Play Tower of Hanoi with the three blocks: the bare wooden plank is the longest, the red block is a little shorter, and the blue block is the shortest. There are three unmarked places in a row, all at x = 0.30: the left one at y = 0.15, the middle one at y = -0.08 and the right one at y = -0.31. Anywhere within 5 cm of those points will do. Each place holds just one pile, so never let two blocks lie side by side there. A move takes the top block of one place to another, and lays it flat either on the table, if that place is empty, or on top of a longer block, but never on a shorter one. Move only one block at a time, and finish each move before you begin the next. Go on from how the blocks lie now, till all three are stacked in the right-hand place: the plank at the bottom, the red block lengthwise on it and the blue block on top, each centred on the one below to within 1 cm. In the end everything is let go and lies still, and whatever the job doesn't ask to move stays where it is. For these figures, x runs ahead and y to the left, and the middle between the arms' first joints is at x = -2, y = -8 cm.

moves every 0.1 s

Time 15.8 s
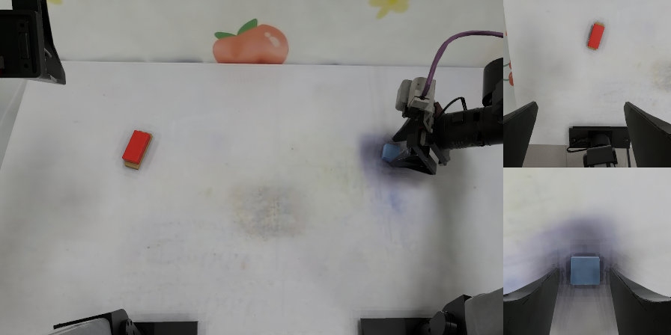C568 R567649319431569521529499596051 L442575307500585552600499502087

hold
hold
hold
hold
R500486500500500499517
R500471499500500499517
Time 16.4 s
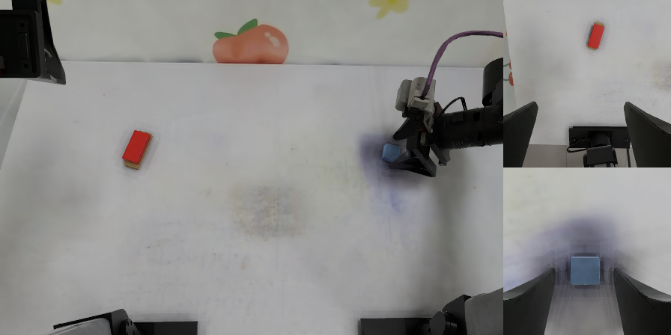C568 R567648317431569520529501596063 L442575307500585552600499502087

R491463502501500499509
R483457511506500497500
R471464510505500497500
R464472506502501497500
R462480504500503497500
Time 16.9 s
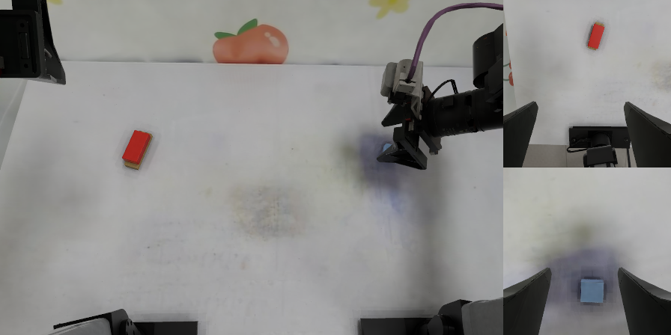C568 R556637319431569521526497597068 L442575307500585552600499502087

R461485501498504498500
R461490497496505498500
R461492496496505498500
R461492495497505498500
R462492496497505498500
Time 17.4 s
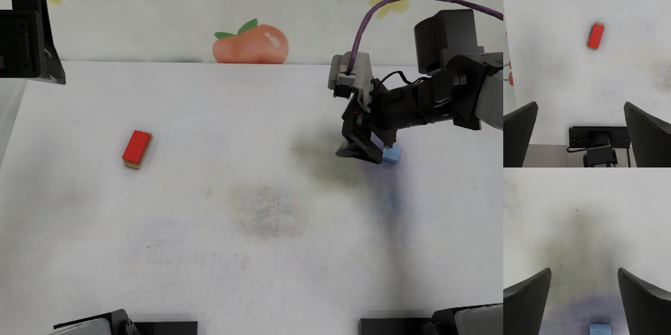C568 R538635320432571520525497597068 L442575307500585552600499502087

R462493497497505497506
R462493498497506497506
R462493500498506497506
R462493502499506498500
R461493505499505498500
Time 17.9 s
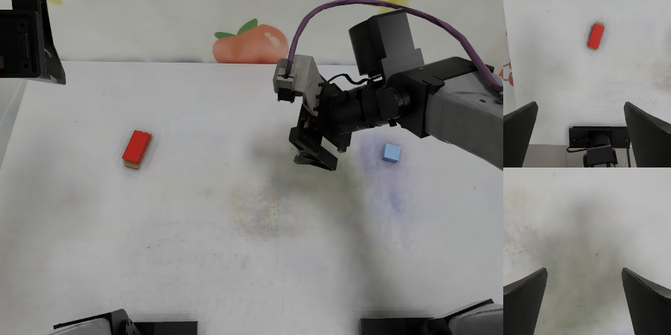C568 R521634317434573518525498597076 L442575307500585552600499502087

R460494507499505498500
R459495509500505497505
R459495509500505497505
R458495509501505498505
R458494510501505498500
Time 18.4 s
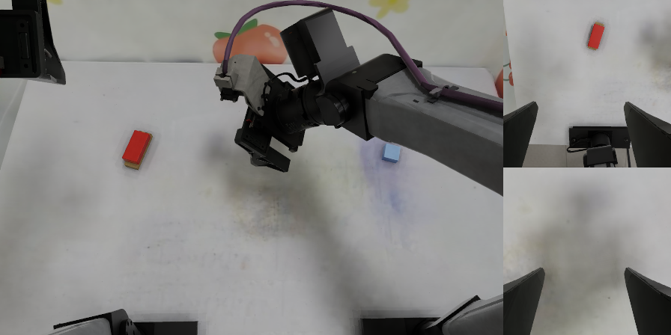C568 R503635317436575517525499597082 L442575307500585552600499502087

R458494509501505498500
R457494510501505498500
R457495509501505498505
R457495509502505498505
R457495508502505498500
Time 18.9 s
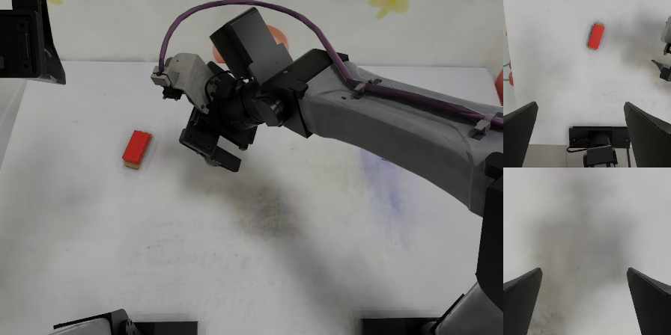C568 R485635318437576517525499597087 L442575307500585552600499502087

R457495508501505498500
R457496507501504498500
R458497507501504498500
R458498506501504498500
R458499506501504498500
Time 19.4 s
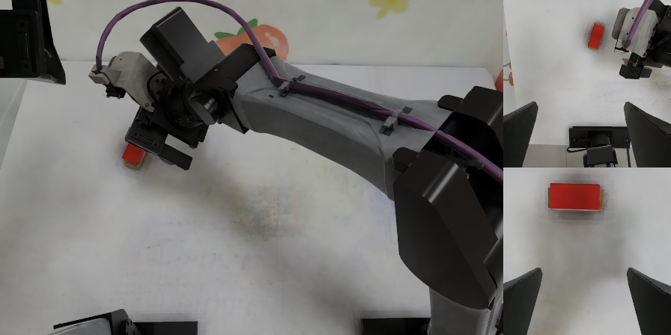C568 R467635319439577517526499597087 L442575307500585552600499502087

R471498506501504499500
R474498505501504499500
R476498506501504499500
R474498506502503499500
R480499503502503499500
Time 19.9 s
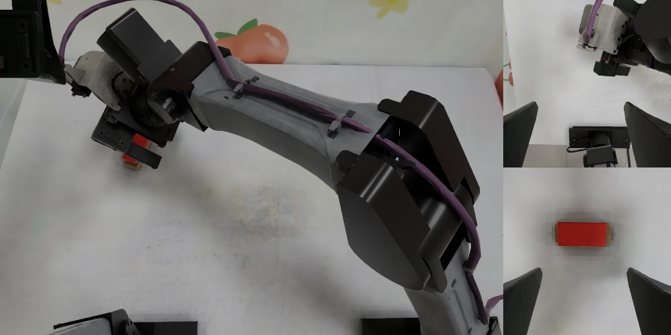C568 R457636319440578517527499596087 L442575307500585552600499502087

R484501503502503499500
R486501505502503499500
R487502505501502499500
R488503504
R489502503
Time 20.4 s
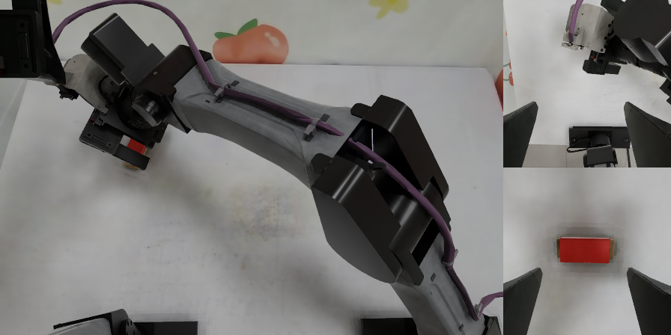C568 R452638320440578518527499596087 L442575307500585552600499502087

R489501502
R489501502502502499500
R490500502502502499500
R493500502502502499500
R495498503
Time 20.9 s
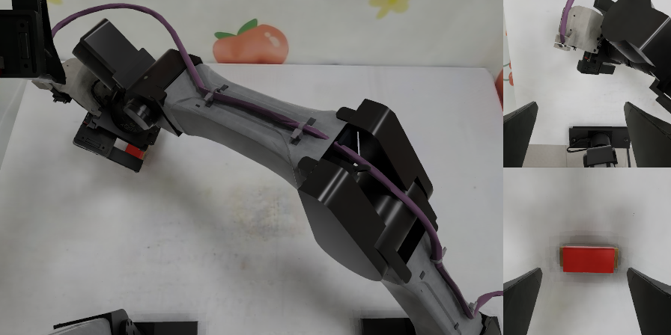C568 R450640319440578517527499596087 L442575307500585552600499502087

R496498504
R496498504
R497498503
R497498503
R497498502
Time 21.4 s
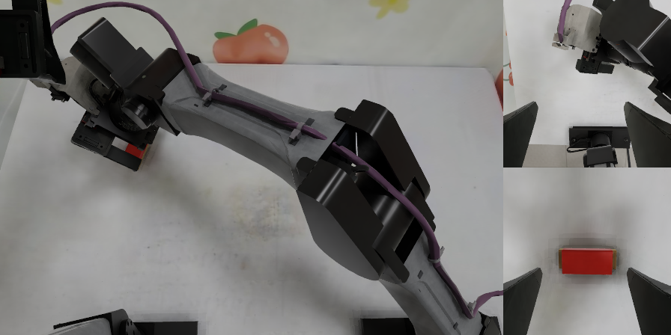C568 R449639320441578519528498596087 L442575307500585552600499502087

R498499501
hold
hold
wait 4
R500505500
R501510501
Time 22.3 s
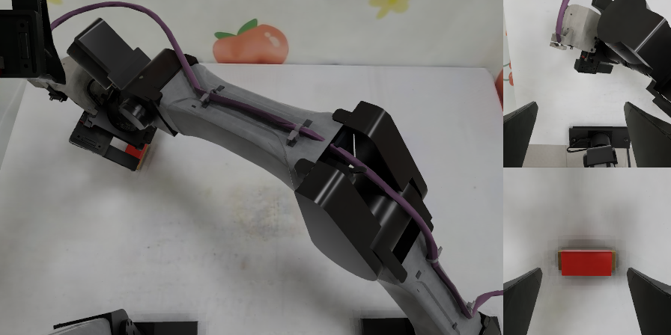C568 R449639320441578520529497596087 L442575307500585552600499502087

R501514501
R503517500
R505518499
R506519498498501497500
R506519498
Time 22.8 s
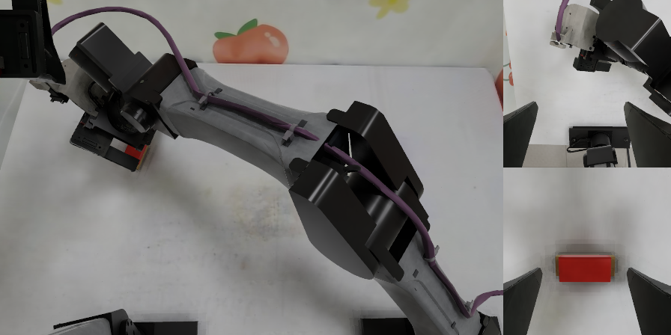C568 R448641321440578520529497596087 L442575307500585552600499502087

R506519499
R506520498
R506518498
R506515498
R506512498
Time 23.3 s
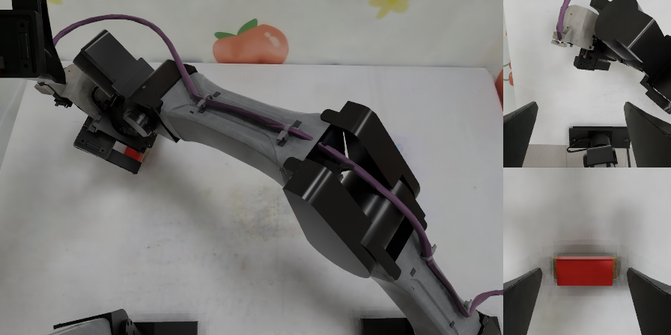C568 R448644321441578520529497596087 L442575307500585552600499502087

R505510498
R505510498
R505510498
R505508499
R503505500
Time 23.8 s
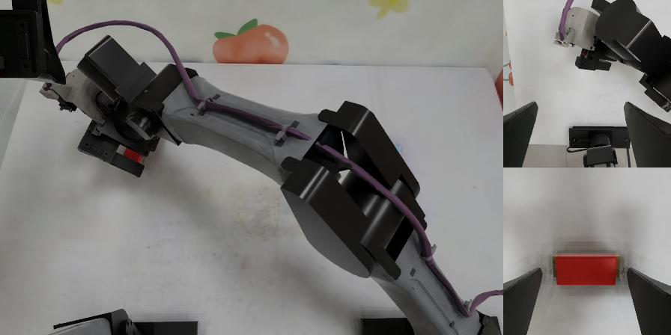C568 R449646320442579519529498596087 L442575307500585552600499502087

R501502501
R500500501
hold
R500500500500500501460
R500500500500500501460
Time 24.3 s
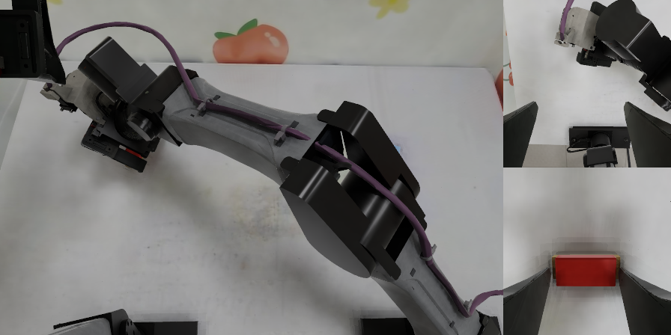C568 R449647320441579520529498596064 L442575307500585552600499502087

R501500499500500500460
R501499499500500500460
R501499499500500500460
R501499499500500500460
R501484499
R501469499
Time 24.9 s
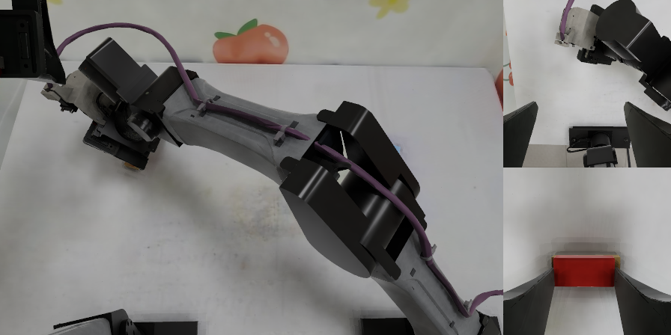C568 R450647320442579519529498596059 L442575307500585552600499502087

R511461500
R518454503502500503490
R527452503504500505490
R536454506504500505490
R539460507504499506490
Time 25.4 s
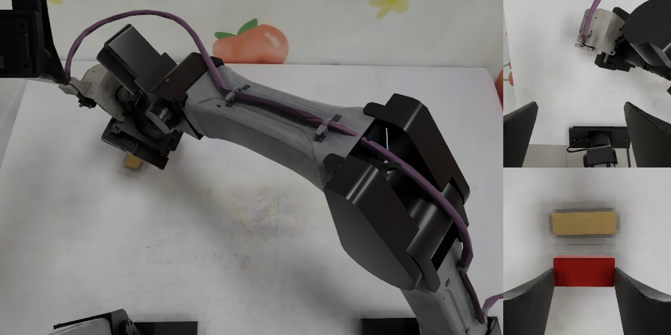C568 R462641318446582519532499595059 L442575307500585552600499502087

R537467506504497506490
R537473502503496506490
R536474501504496506490
R536474501504496506490
R535474502504496506490
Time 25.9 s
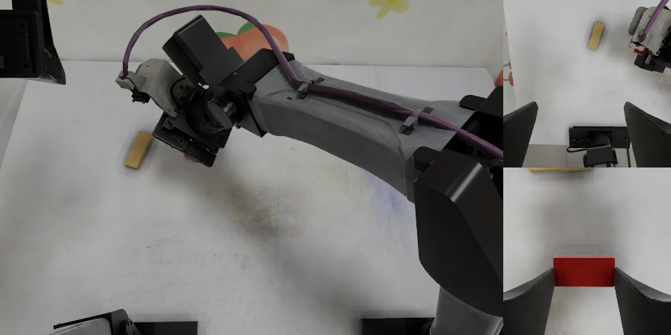C568 R481639318447582519533500595059 L442575307500585552600499502087

R535475502504496506490
R535477502504495506490
R535480502504495506490
R535482502505495506490
R535486502505495506490
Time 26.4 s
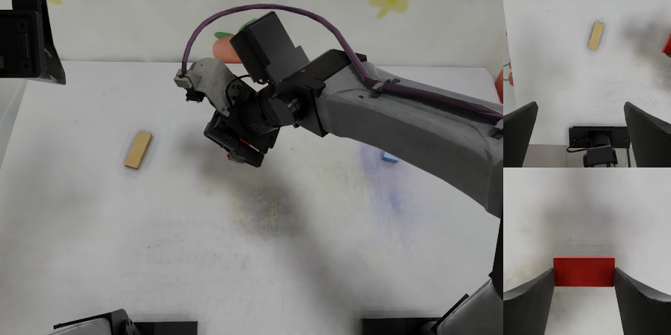C568 R499638317446582519533500594059 L442575307500585552600499502087

R534489502505495506490
R519487502505495506490
R512493502505495506490
R508497502505495506490
R511501502504496505490
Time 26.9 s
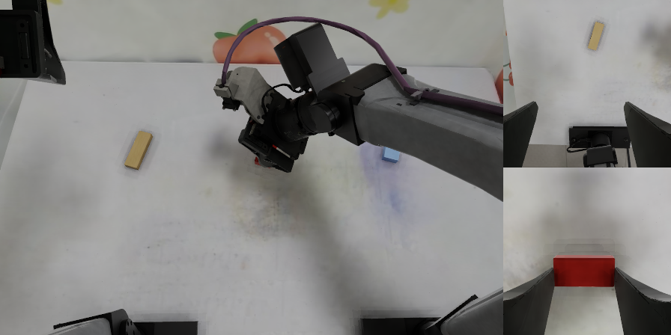C568 R510643317445581519532500595059 L442575307500585552600499502087

R505501503503496505490
R498498504504496505490
R495498504504496505490
R496500502502497504490
R496501501501497503490
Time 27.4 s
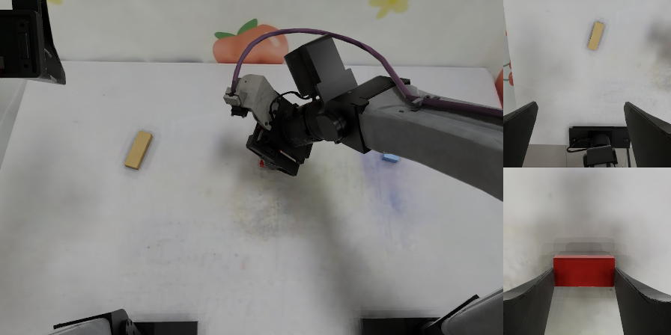C568 R511646317443580520531498595059 L442575307500585552600499502087

R496503502501497503490
R496505502501497503490
R497507501500497502490
R497504501500498502490
R497500502500498503490
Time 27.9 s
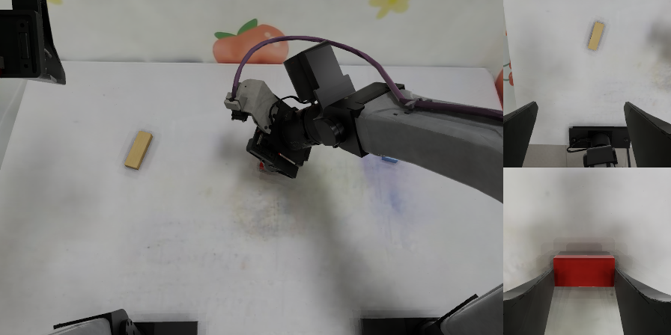C568 R511649317443580520531498595059 L442575307500585552600499502087

R497498502500498503490
R497497502500498503490
R496497502500498503490
R497497502500498503490
R497497502501498502490
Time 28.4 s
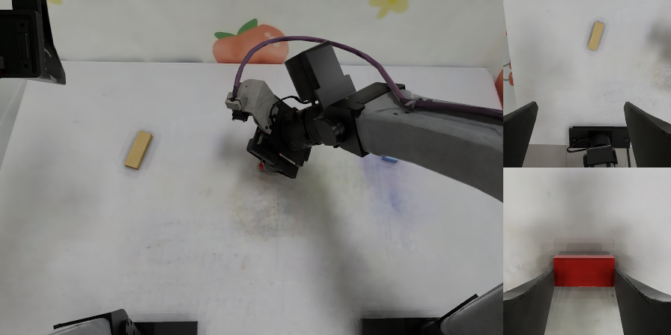C568 R511649317442579520530499595059 L442575307500585552600499502087

R497497502
R497497502
R498498502
R499498502
R499498502
R499498502
R499498502
R499498502
R499498502
R499498502
R499498502
R499498502
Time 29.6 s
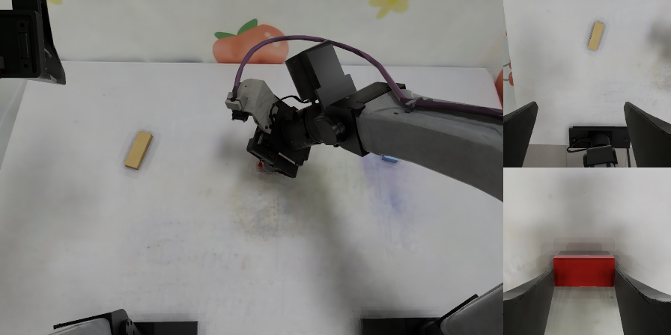C568 R510648317441578519529498596059 L442575307500585552600499502087

R499499501
hold
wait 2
R500503500
R500505500
R500505499
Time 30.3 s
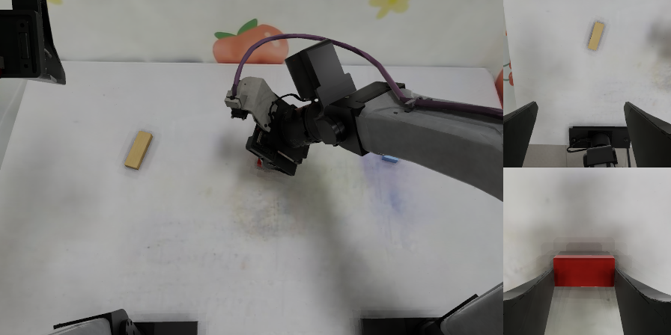C568 R510648318440578521529497596059 L442575307500585552600499502087

R502506498
R502505497499500499524
R502504497499500499524
R502504497499500499520
R502504497
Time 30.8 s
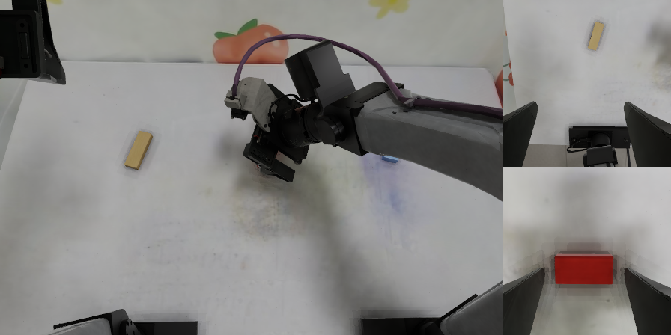C568 R510648318440578520529497596081 L442575307500585552600499502087

R502504497
R502504497
R502504497
R502489497499500499506
R501475497499500500506
R509464501
R514453510505500503500
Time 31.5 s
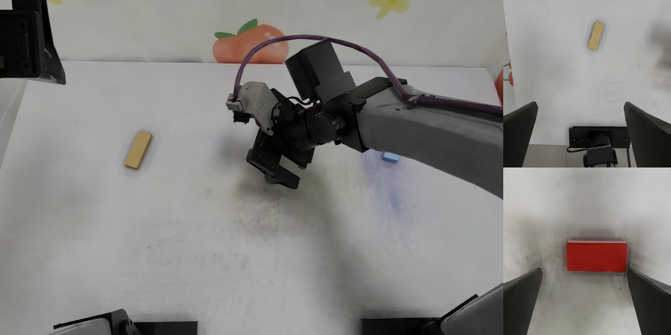C568 R513647315444581515530503595087 L442575307500585552600499502087

R524455513507500504500
R531463512507499504500
R534473508506498504495
R535477506505497504495
R536481503505496504493
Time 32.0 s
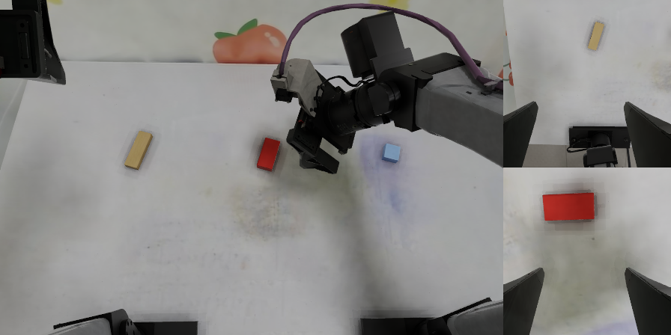C568 R528639318444581518533501594081 L442575307500585552600499502087

R536484501505495504500
R536486500505495504493
R536488499504495503495
R536489499505495503493
R535488501506495503495
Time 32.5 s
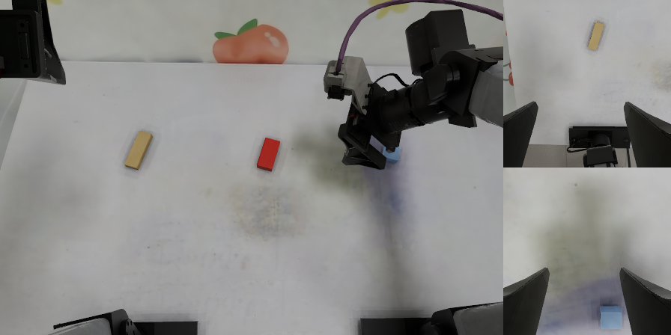C568 R546639318443580518533502595071 L442575307500585552600499502087

R535489502506495503500
R535489504506496503500
R522489506507496503500
R519492508506496503500
R517495505504496503500
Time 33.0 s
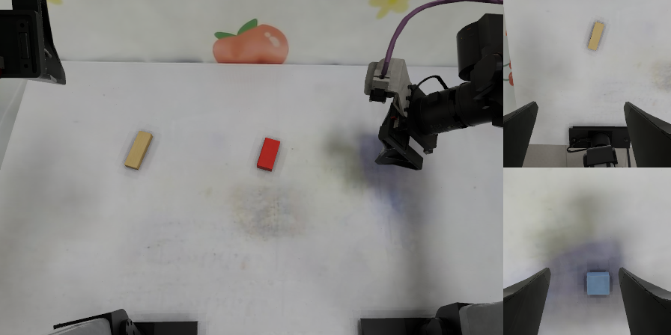C568 R559638318442579519531500595069 L442575307500585552600499502087

R520497505503497503500
R514496505504497502500
R509498505504497502500
R506500505503498502500
R506502504502499503500
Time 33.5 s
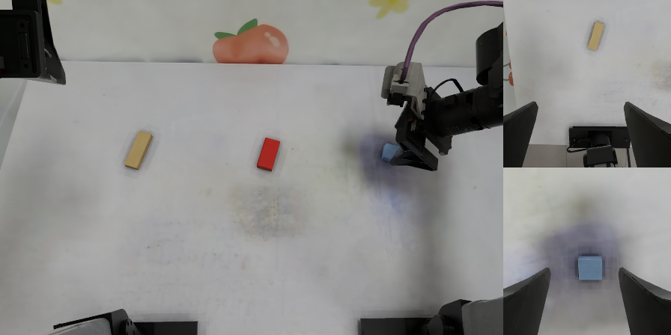C568 R565640318442579519529499596069 L442575307500585552600499502087

R505502503502499503500
R505501502502499503500
R504501502502499502500
R504502502
R503502502
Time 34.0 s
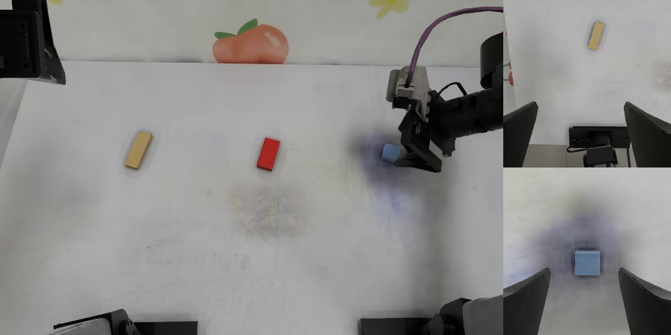C568 R567642318442579518528499596069 L442575307500585552600499502087

R501501501
R500499501
hold
hold
hold
hold
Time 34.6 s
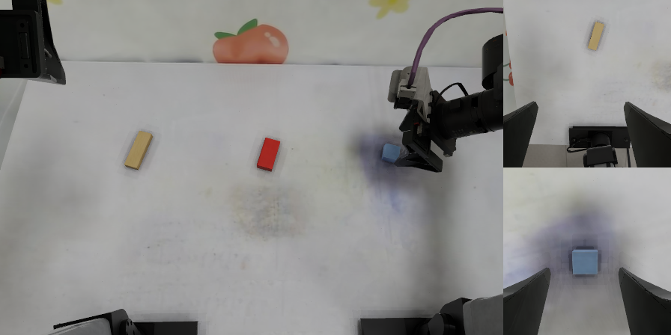C568 R567642319441578519528498596069 L442575307500585552600499502087

hold
hold
hold
hold
hold
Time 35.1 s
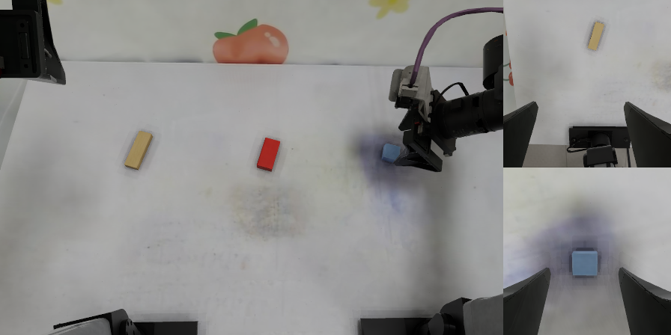C568 R567642319440578519528498596069 L442575307500585552600499502087

R501506499
R501511499
R501515498
R500515496
R500510496
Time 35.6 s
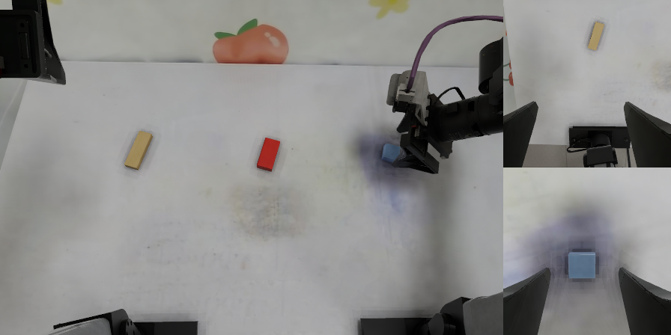C568 R567646319440578520528497596069 L442575307500585552600499502087

R499509497
R500509498
R499511497
R499512496
R499509496
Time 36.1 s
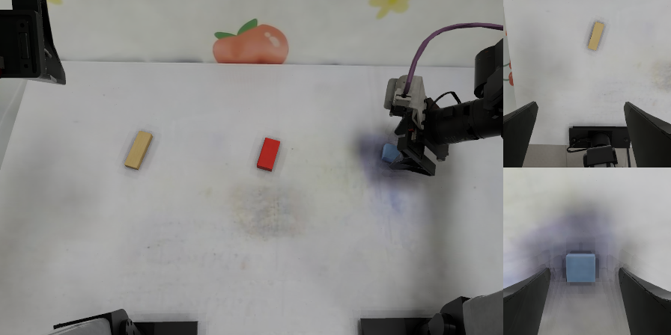C568 R568648319440578520528497596069 L442575307500585552600499502087

R499506496
R499504497
R500504497
R500503498
R500502499
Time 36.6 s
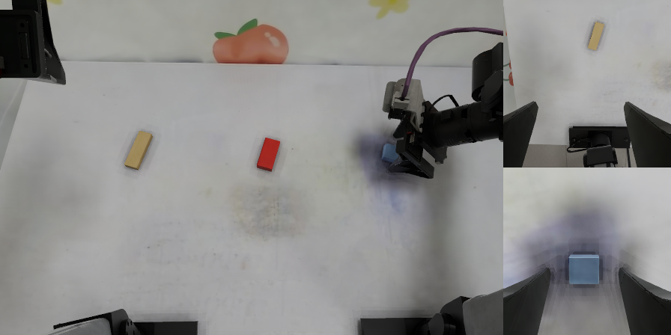C568 R567650319440578519528498596069 L442575307500585552600499502087

hold
hold
hold
R500500500500501500460
R500500500500501500460
R500500500499501500460
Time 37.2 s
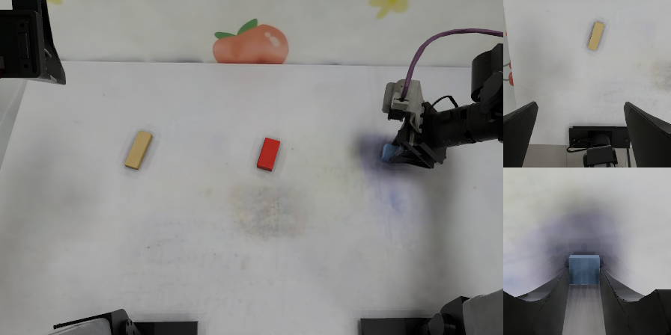C568 R567650319440578520528498596029 L442575307500585552600499502087

R500499500499501500470
R500499500500501500473
R500499500500501500473
R500499500500500500473
R500485500
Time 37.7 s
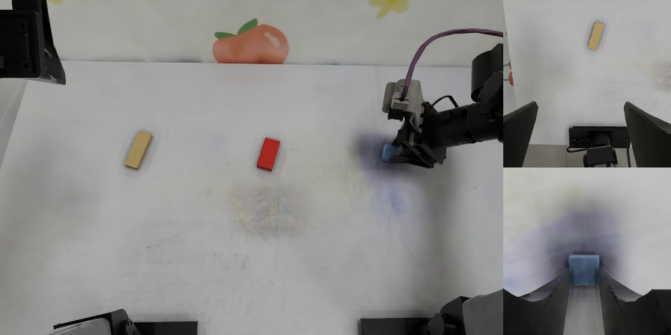C568 R567650318440578519529499596028 L442575307500585552600499502087

R500471500
R494459504
R490450513507500499490
R479455513507500498490
R468464509505500499490
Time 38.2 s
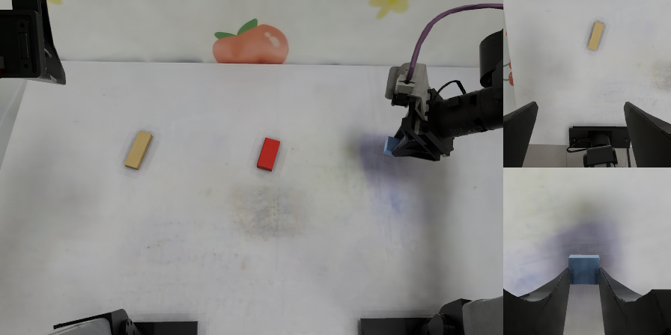C568 R563639317439578518529501596029 L442575307500585552600499502087

R461473505503501499490
R460478504503502499490
R460482503502503499490
R460488498500503499490
R461493496499503498490
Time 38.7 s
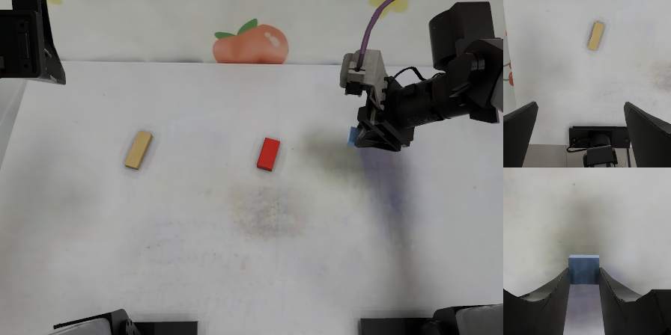C568 R545634319439577518527499596029 L442575307500585552600499502087

R461494496499504498490
R461493496500504498490
R462493496500504498490
R462494497500504498490
R462495498501504498490
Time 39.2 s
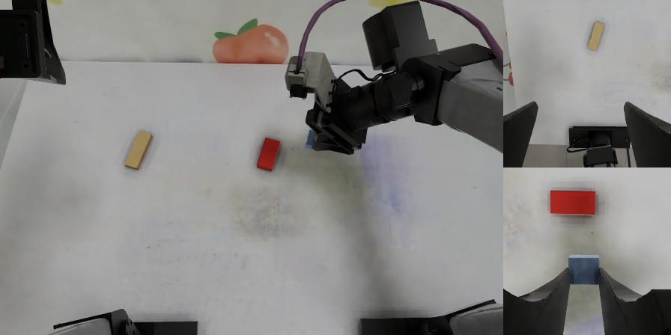C568 R527634318439577517527499596029 L442575307500585552600499502087

R462498500501504498490
R463501501500504498490
R476502502500504498490
R479504505501504498490
R479504508503504499490
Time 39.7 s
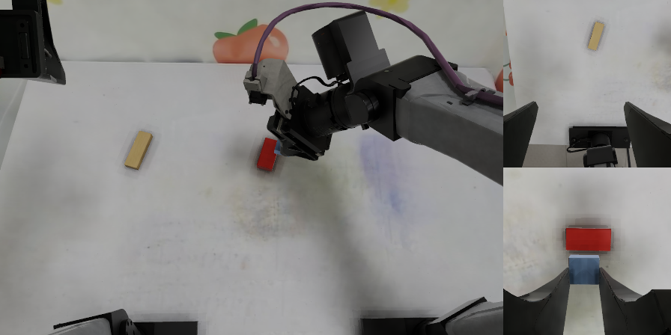C568 R515636316440578518528500596029 L442575307500585552600499502087

R478507506502502499490
R486510504
R493510505501502498490
R497510505502502498490
R499511503
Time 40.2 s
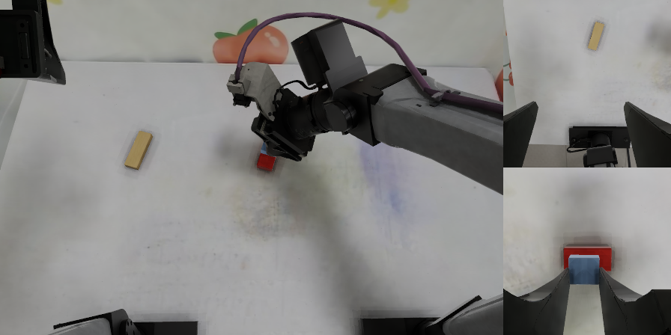C568 R510640318440577520530499595029 L442575307500585552600499502087

R500512500
R500513499
R500512499
R500511499
R500508499
